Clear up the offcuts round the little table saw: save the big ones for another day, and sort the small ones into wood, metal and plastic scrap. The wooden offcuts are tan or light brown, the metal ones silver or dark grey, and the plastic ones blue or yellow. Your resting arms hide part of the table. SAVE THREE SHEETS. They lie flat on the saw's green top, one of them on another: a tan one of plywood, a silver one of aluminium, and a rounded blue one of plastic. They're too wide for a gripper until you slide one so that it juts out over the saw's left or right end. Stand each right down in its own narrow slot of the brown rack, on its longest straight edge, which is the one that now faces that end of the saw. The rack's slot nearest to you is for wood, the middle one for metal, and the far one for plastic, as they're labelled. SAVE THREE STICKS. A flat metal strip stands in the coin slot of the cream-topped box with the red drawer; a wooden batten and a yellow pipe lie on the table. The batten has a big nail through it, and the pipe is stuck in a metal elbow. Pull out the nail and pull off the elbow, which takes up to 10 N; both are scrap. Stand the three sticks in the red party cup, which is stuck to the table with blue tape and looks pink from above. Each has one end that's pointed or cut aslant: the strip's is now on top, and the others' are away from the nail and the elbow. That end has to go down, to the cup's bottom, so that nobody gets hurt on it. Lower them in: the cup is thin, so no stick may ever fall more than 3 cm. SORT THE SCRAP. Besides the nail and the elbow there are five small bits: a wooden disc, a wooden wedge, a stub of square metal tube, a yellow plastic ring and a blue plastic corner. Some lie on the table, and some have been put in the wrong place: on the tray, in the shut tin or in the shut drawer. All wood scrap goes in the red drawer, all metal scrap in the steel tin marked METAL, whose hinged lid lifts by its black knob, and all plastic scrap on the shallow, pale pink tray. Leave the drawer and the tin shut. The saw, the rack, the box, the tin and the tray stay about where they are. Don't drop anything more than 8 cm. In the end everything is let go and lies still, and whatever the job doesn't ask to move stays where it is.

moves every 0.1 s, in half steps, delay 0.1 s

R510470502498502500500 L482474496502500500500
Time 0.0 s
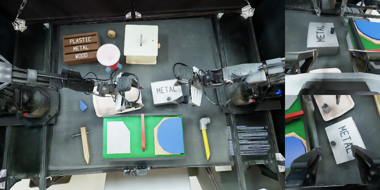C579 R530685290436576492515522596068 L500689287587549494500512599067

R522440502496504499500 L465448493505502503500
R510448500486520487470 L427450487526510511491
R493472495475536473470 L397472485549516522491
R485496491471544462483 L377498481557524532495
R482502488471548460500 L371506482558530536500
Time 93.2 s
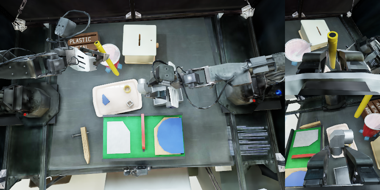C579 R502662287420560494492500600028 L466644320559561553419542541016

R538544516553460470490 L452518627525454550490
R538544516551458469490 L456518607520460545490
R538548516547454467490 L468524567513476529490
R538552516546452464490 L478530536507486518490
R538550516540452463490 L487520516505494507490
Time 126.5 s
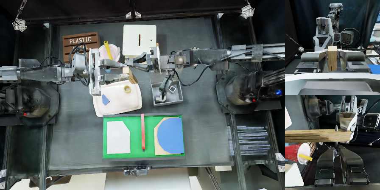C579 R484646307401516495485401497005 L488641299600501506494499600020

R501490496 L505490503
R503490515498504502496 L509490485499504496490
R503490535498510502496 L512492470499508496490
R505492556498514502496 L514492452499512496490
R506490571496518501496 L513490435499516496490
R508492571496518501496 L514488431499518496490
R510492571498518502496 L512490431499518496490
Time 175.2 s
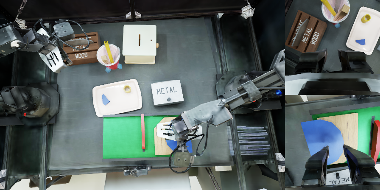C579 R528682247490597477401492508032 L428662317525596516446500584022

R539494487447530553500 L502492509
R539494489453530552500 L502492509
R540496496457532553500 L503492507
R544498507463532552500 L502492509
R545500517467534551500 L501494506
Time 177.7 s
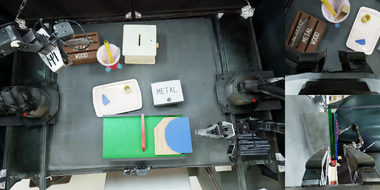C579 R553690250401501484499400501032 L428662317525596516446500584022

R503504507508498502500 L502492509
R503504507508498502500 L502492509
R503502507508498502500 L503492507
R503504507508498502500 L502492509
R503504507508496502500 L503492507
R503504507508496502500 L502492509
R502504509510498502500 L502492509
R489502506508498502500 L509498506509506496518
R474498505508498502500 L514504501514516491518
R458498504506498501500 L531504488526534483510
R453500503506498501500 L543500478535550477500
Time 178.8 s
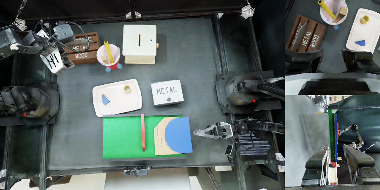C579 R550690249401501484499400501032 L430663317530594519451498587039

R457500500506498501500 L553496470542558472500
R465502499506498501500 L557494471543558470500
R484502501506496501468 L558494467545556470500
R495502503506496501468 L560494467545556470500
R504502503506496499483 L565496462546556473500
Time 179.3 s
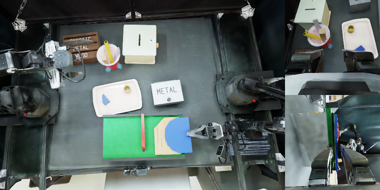C579 R542689249401501484499400501011 L442663309559577525491476597040

R503504505506498499500 L567498462546554475500
R503504505506498501500 L568498455548556475500
R505504505506498499500 L567498452548554473500
R505504505506498501496 L569498449549554471500
R505504505506498501496 L574500448550552473500
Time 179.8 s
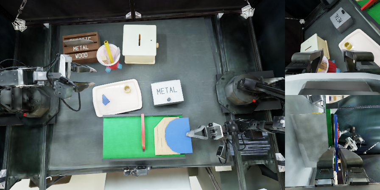C579 R542689248401501484499400501005 L456662299582554517523441578040

R504482509508498500496 L578498446549550471500
R504460511508498500496 L579498442549550469500
R487438526505504497496 L584492439552548466500
R467430542501508494496 L586486436553548462500
R436422567497516495496 L587486432548544457500
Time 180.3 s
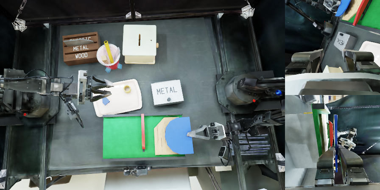C579 R539678250401502486498400501005 L475662285596528495528409530040

R419418578496520499496 L587484432544544452500
R420428576502518502496 L580486439536536454500
R429438561505514503496 L574486448527530456500
R451458539510506502496 L556486464514518470500
R469474524510502502496 L539486477505510485500
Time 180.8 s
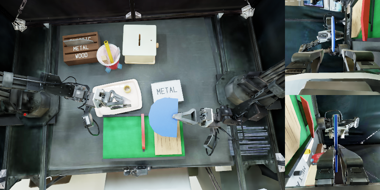C579 R523662266400501501499400503005 L491662273597503474503400500040

R486492507508500500496 L523486488502504492500
R494502499 L511488496
R499504494 L506488499
R501506496 L506486499
R501508494 L506488499
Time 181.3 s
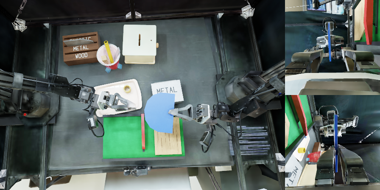C579 R521660268400500501500400502005 L493662272596502473502400498040

R501508494 L506488501
R501510494 L504488499
R501508494 L504488501
R501510496 L504488501
R501508494 L504488499
R499508494 L504488499
R501508494 L504488501
R501510494 L506488501
R501508494 L504486501
R501508496 L504488501
R501510494 L504490501
R501508494 L504486501
R502510492 L504486501
R501508496 L504492499
R501508496 L504490501
R501508496 L502490500
R501508494 L502492498
R501508494 L502492500
R501508494 L502492498
R501508494 L502492500
R501510496 L502494500
R501510494 L502492500
R501508494 L502492500
R501508494 L520488494
R501508494 L536486485496502497500
R501510494 L551486480
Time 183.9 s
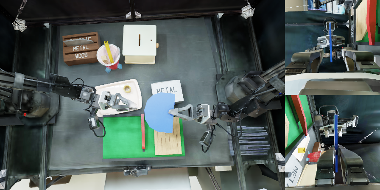C579 R521660268400500501500400502005 L496661271596501472501400499040

R501508494 L557486481
R501508496 L550488486495500497500
R501510494 L541488488
R501510494 L526490493496500499460
R501510494 L513488495498500498460
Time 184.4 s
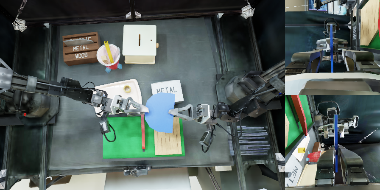C579 R521660268400500501500400502005 L505660268596500472500400500033

R501508494 L506492501498500500475
R501510496 L502490500
R501508494 L502490500
R501508494 L504492501
R501508494 L504490501
R501508494504498501526 L502490498
R501508496504498501526 L502490500
R501508496504498499518 L502490500
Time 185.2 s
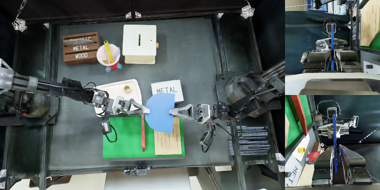C579 R521660268400500501500400502019 L506660267596501472501400500005

R499512494 L502488500
R501512494 L502488500
R501510496 L502488500
R501512496 L502486500
R532518492507496497500 L488488510498498498497
R563526492509496496500 L476488518498496500496
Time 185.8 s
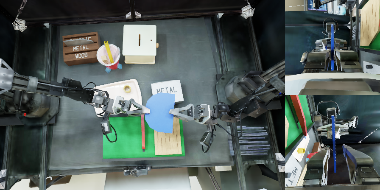C579 R521659268400500502500400502029 L506661267596501472501400500005

R574524488509494496500 L451486549496486511496
R567520493509494496500 L431482578496474522497
R523516517497504493531 L417480610492462531496
R486516538484514491531 L408482622489456535496
R452522574464526485518 L403482627483452533497
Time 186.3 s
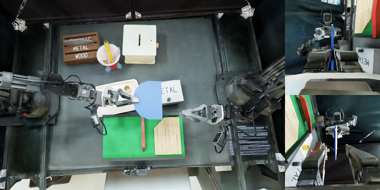C579 R530661269400503502497400507057 L492657282598517489518402505005

R434524595449534480500 L403486627481450533496
R425526609441538480500 L405482628478446530496
R425528611440540482500 L405480626476446530497
R420528614438540485500 L403480625472444529496
R420530614437538487500 L405474626468442526497
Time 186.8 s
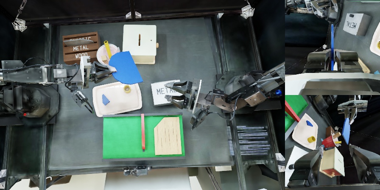C579 R517664290405520524494413549059 L473654306590539519533410528005

R417530618437536489500 L404476623464440527496
R417530618436534491500 L404476621464438527496
R417532618436530493500 L405480616462438527497
R415532620435528497500 L406482614460438529497
R417532620437526500500 L411492609456440528497
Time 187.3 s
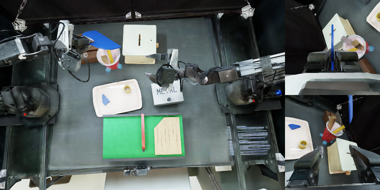C579 R498666317415539534512451586059 L452650332564565541530430565005

R415530620437522500500 L414496605454440527496
R415530620436520502500 L419512596451444529496
R417530620436516503500 L421528588451446529496
R417530618438512504500 L427552579449452531496
R417528618440512506500 L432570572445456532496
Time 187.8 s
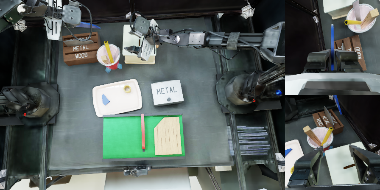C579 R478670347418552524530504595059 L432655354525592530505468595005

R428526606450506506500 L443572560450464527496
R435522589458502506500 L449566551454468523496
R453518560471500504500 L464546536469478514496
R470516539481500502500 L474528525480484510496
R485516515492498500500 L485510515491492504496
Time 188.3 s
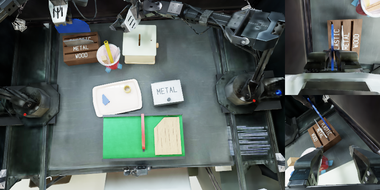C579 R466672365416553512534534588059 L423668363505600503488498599005

R493512505 L492500509
R496510499 L495496507
R500510502 L495492507
R499510504 L495492507
R500512500 L495494507
R499512504 L493494505
R500512500 L493494505
R500510500 L493494505
R500510500 L493494505
R500510500 L493494505
R502512502 L493494505
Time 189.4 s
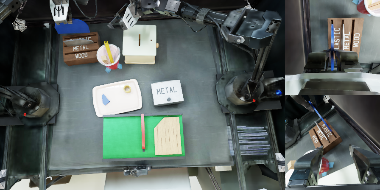C579 R465672366416553510533536587059 L423669363504600501487500599005

R500508500 L493494505
R500508500 L493494505
R500506500 L493494507
R500504500 L493494507
R502508500 L493496503
R500506500 L495496503
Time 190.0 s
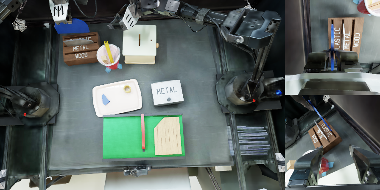C579 R465673366416553510533536587059 L423669363504600501486500599005

R500506500 L497496504
R500506500 L495494505
R500506500 L497494504
R500504500 L497496504
R502506500 L497496504
R502504502 L495496503
L495494505
L495496505
L497494504
L497494504
L498508502498500500496
L498518498496500499496
L500526500
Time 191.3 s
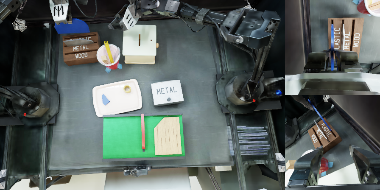C579 R465673366416553510533535588059 L423670363505600501486500599005

L498530500
L498534502
L498538500
L496540499
L499540496
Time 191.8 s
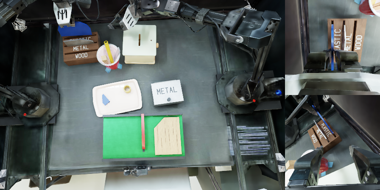C579 R465673366416553510533535588059 L424676364505600500486501599005

L502538498499500496496
L506532499500500492496
L504522499499500494496
L496518497500500492496
L488516498500500490496
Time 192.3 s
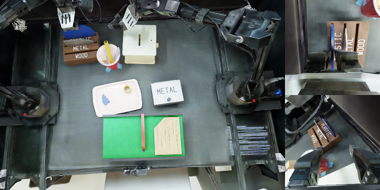C579 R465673366416553510533535588059 L425682364510600501486501599005

L486514497500500488496
L487508495502500488496
L489508496502500490496
L489506496502500492496
L491502494
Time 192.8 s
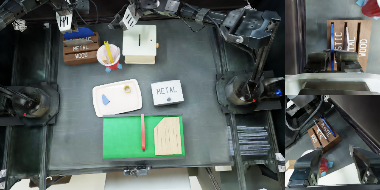C579 R465673366416553510533535588059 L424686364517599501486501599005

L493498496
L495496495
L495494497
L495494497
L495494495
L495494497
L495496495
L495494497
L496494497
L497494495
L495494497
L497494495
L497494495
L496494497
L495494497
L496494497
L497494495
L495494497
L495494495
R510508471501490494471 L499510494
R521514445502480488471 L504526493500502500496
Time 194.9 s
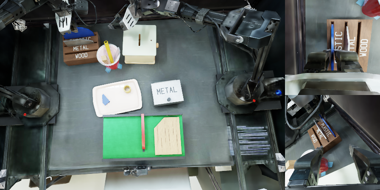C579 R465674366416554510533535588054 L423687364518598501486501599005

R536504403510464482483 L502532492
R542482370516450481500 L499534494
R546474352518442479500 L501524494498502500518
R549476349520438480500 L500514492498502502518
R552480351520436480500 L499506494498502502514
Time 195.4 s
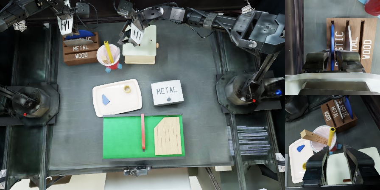C579 R474676343426566490509524597031 L423691363518598502485501599014

R554480354522436480500 L499506494
R554482354524434480500 L499506494
R552482353524434482500 L499506494
R551488357524432482500 L499506494
R551492359526430481500 L500506492
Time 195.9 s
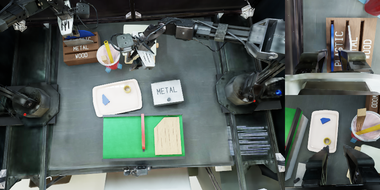C579 R486673309451581469458509591031 L423691363518598501485501599022

R552502362527430479500 L499504494
R550504365527430479500 L499504494
R551508367528430481500 L499504494
R550514371528430481500 L501504494
R548520373531430480500 L500506492
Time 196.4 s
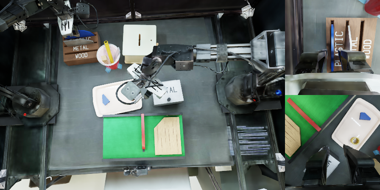C579 R497675282480593469422504562031 L423691363518598501485501599022

R548522373531430480500 L499506494
R548522373532430482500 L499504494
R548520373534430484500 L499504494
R543522388533438488500 L499504494
R537522399528446491500 L499504494
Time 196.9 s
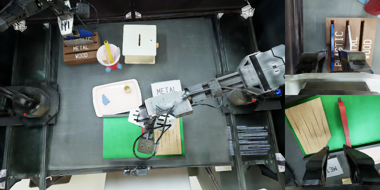C579 R509680253507599492401507510031 L423691363518598501485501599022

R524528442518468493500 L501504494
R515530476509486496500 L499506494
R502520498 L497506493
R502514502 L499506494
R501508504 L499506494
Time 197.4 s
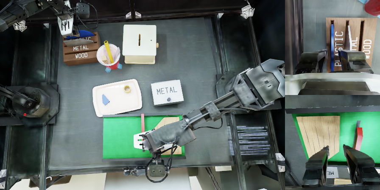C579 R512684245510600500401510497031 L423691363518598501485501599022

R502508502 L499506494
R504506501 L499506494
R502506502 L499506494
R502506502 L499504494
R502506500 L499504494
R502506500 L499504494
R502506502 L499504494
R502506502 L499504494
R502506502 L501504494
R502506500 L499504494
R502506502 L499504494
R496516507 L496478499500502500500
R489524512500502500500 L491452502502502498500
R492536511 L494424491504498499500
R494542511 L494406478504494499500
R511534504 L501420435502480502500
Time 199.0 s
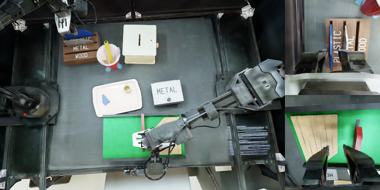C579 R511687246509600500400509497031 L422684362518598501485502599022

R525524499500500500500 L510438400502468502500
R539512498 L517450373502466500500
R551508498 L519456367504468499500
R562508496 L516458369505470493500
R564510497 L516458371508474489500
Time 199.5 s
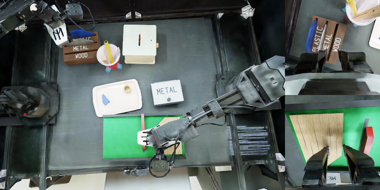C579 R517690247507600499400507498031 L426669337518598510456499590022

R560510496 L512464390506482489500
R554510497 L511472406504488489500
R529486496 L505484436504492493500
R505460495500500498500 L498494459503496496500
R508458491479508512500 L496502481
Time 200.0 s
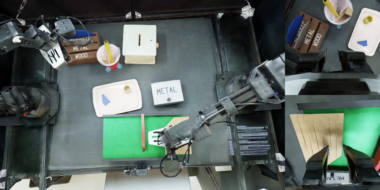C579 R524689248509600500400509497031 L429662318525595516445500584022

R518464489460516525500 L495504493
R523472496447528538500 L496508499
R525478507444534544500 L498510500
R529480498443534552500 L498508500
R533480490446534554500 L498510500
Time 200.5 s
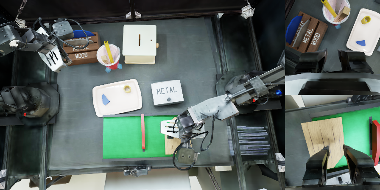C579 R529683246482593469402485513031 L429661318526595517445500584022

R535480491450536555500 L498508500
R536484495454536554500 L498508500
R537486507461536551500 L498508500
R539488520465536550500 L496510499
R540486512474530548500 L496510499
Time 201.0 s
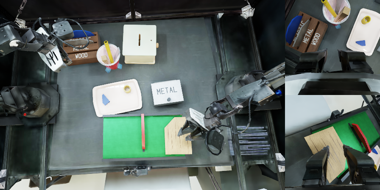C579 R536677246436560452423457548031 L429661318526595517445500584022

R540488504481526543500 L498508500
R540500506494524538500 L498506500
R536506513505524538500 L498506500
R533522517523520537500 L500506498
R533532517538518536500
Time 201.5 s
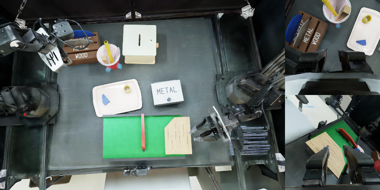C579 R544674247413529461452440564031 L428662318525595517445500584022

R532538515550514537500 L500504498
R532538513559512540500
R527548509569508542500 L500504500
R523556507573506541500 L500504500
R517556506568504536500
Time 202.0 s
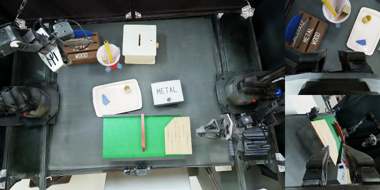C579 R551684250403513481482406530031 L428662317525595517445500584022

R515550505560502535500
R512536502544500525500 L500504500
R508524502531498518500 L500504500
R506512501516498509500
R504506501509498506500
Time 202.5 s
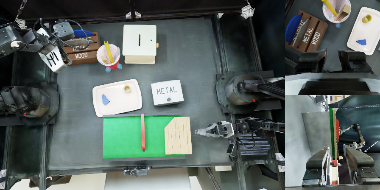C579 R553691250401502484498400500031 L428662318525595517445499584022

R504504501
hold
hold
hold
hold
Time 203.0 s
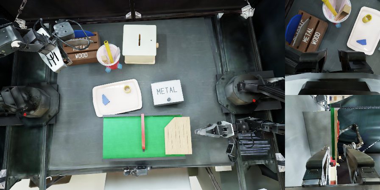C579 R553691250401501484499400498031 L428662318524596517445499584022

hold
hold
hold
hold
hold
